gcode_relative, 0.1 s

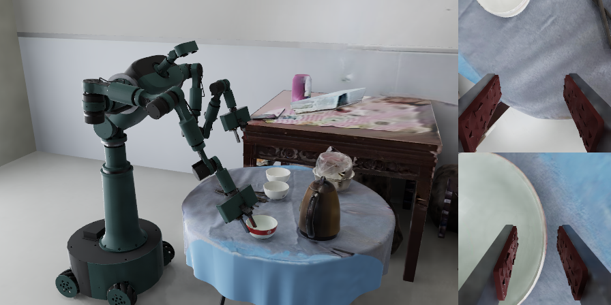R 586 -306 58, 48 2 -88, -48 -83 -28, 27. L 363 257 211, 33 -2 -94, -49 -86 -16, 42. Camera 1004 -1677 880, -32 88 -34, 94 34 0

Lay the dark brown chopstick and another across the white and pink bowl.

T1 G91 G1 X-0.3 Y2.3 Z11.7 A-0.4 B-0.2 C0.3 S26.5
T2 G91 G1 X0.0 Y0.0 Z0.0 A0.0 B0.0 C0.0 S41.4
